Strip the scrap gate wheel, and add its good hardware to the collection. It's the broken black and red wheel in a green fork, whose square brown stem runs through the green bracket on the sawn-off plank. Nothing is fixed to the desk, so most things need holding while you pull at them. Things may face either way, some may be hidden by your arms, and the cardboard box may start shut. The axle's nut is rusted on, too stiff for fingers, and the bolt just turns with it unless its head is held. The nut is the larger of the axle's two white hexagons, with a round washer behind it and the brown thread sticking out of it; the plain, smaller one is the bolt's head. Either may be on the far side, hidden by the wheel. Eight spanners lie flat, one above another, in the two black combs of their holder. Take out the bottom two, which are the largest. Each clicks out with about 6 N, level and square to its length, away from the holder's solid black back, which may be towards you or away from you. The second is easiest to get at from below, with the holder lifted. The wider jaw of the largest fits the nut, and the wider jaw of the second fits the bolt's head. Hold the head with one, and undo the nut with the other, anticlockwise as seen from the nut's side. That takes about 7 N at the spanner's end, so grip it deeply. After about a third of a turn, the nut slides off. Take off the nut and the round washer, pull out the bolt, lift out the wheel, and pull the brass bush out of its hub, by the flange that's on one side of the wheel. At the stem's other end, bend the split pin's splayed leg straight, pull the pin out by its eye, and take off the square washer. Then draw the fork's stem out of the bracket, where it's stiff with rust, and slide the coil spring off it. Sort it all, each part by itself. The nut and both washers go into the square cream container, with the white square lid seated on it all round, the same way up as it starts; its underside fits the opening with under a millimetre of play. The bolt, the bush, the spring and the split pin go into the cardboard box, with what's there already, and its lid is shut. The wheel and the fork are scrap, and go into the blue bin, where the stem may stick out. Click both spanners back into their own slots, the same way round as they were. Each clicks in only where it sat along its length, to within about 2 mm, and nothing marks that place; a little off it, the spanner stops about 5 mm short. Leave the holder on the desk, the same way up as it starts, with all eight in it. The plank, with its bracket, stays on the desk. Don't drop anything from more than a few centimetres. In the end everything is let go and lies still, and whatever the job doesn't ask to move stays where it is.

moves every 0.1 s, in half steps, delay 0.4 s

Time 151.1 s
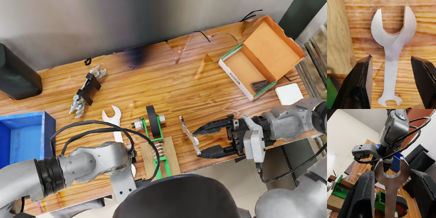C572 R517627272403507476476447581040e579596271 L477671271495599513403499474043e437606247

L491504504
L490504506503502505500
L490504506503502505500
L490504506502500507500
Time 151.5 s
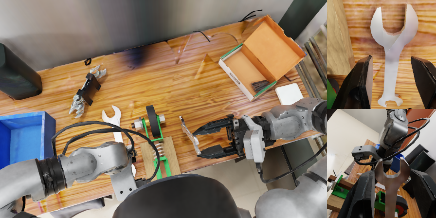C572 R517627272403507476476447581040e579596271 L477671272495599514404499474043e437606248

L488504505502500507500
L488504505502500507500
L490504506
L488504505502500507500
L488504505502500507500
L490504506
L490504506
L491504504
L491504504
L491504504
L491502504
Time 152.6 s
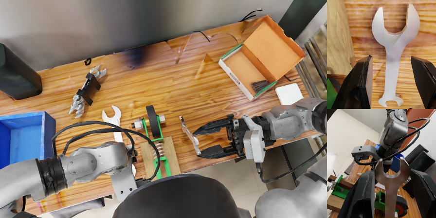C572 R517627272403507476476447581040e579596271 L477671272495599514404499474043e437606248

L491502504
L491502504
L490504506
L490504506
L493502504
L493502504
L493504502
L493508502
L493512504
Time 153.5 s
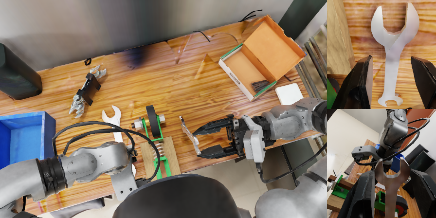C572 R517627272403507476476447581040e579596271 L477671272495599515404499474043e437606248

L495514505
L493516504
L495516505
L493516504
L500500500500500500500
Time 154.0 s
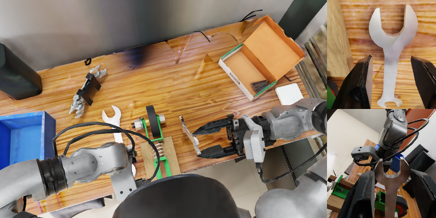C572 R517627272403507476476447581040e579596271 L476672272494599514404498474043e437607248

hold
L501500498
L498500499
hold
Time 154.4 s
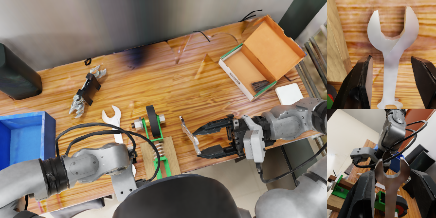C572 R517627272403507476476447581040e579596271 L476673272493599514403497475044e437608248

L495500503501500502460
L497500503501500502460
L498500501501500502469
L497500503501500502479
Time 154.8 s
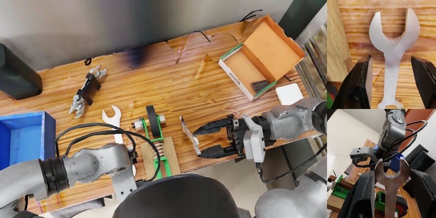C572 R517627272403507476476447581040e579596271 L476673271494599514403498474044e437608248

L497500503501500502479
L497500503501500502479
L497500503
L497500503
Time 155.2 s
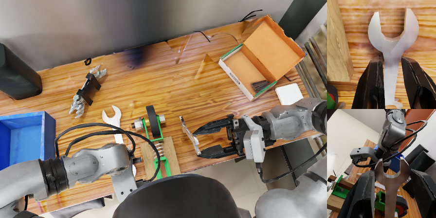C572 R517627272403507476476447581040e579596271 L477673271494599514403498474021e437608248

L497500503
L497500503
L497500503
L497500503
L497500503
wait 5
L499488502
L499476502
L500466500
L502464499
L502464499
L504462499
L502472499
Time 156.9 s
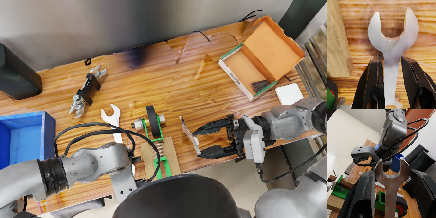C572 R517627272403507476476447581040e579596271 L476671272493599515404497474021e437607248

L505472495498500491490
L506470493500498485490
L510464494501496482490
L514464493499498479490
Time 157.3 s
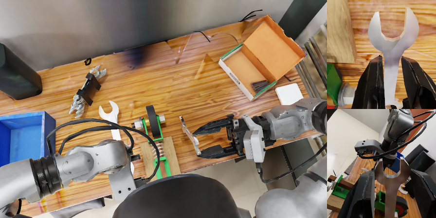C572 R517627272403507476476447581040e579596271 L476665272493599515404497474021e436603247

L514468493498498483490
L515468492500496477490
L517468490501496471490
L517466490501494467490
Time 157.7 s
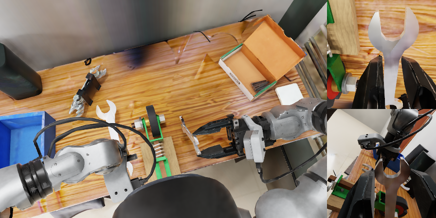C572 R517627272403507476476447581040e579596271 L476661271499599514404503472021e434601243

L522464489499496465490
L522464487499494465490
L520464489499492465490
L519466491499492465490
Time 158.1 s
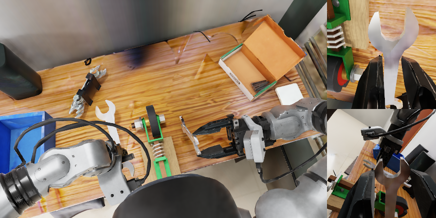C572 R517627272403507476476447581040e579596271 L477655270511598515406515469021e432598238

Re506504491 L522466489499494465490
Re506504491 L519464491499492465490
R499498504 L520464489500492461490
R499496504 L520464489499492458490
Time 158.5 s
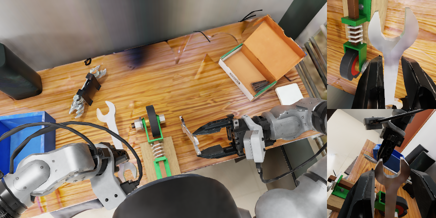C572 R517627272403507476476447581040e579596271 L480650268528594516412533465021e431596230

L519468491500492463490
L522468489499492458490
L522470487500490454490
L523474485499488448490
